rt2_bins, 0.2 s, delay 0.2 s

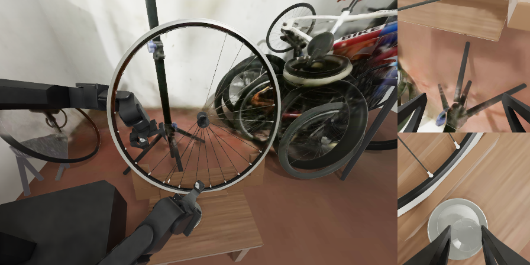R 528 -57 61, 40 25 -88, 54 -84 0, 39. L 439 232 147, 29 -2 -96, -96 -1 -29, 99. Camera 486 -240 588, 24 72 -65, 95 -30 2

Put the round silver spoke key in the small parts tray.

0 128 128 128 128 128 128 170 128 128 128 128 128 128 3
